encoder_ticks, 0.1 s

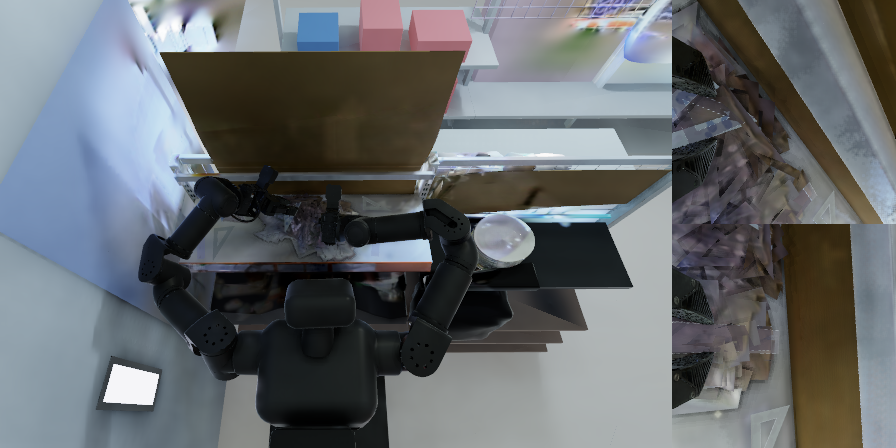R joints -110 -32 112 -121 -148 -13 -74, 503 -37 58, 61 -4 -79, -8 -100 -1, 27. L joints -74 49 -57 -95 85 68 -1, 560 120 42, 38 -53 -76, -69 -71 16, 41. Camera -134 -42 1161, 48 0 -88, 0 -100 0
793,1689,3323,675,360,1905,1204,27,1205,2608,1394,967,3018,2821,2031,41

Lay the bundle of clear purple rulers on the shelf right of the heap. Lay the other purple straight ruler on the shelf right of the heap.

775,1684,3309,672,339,1920,1195,21,1184,2608,1401,973,3034,2846,2032,18
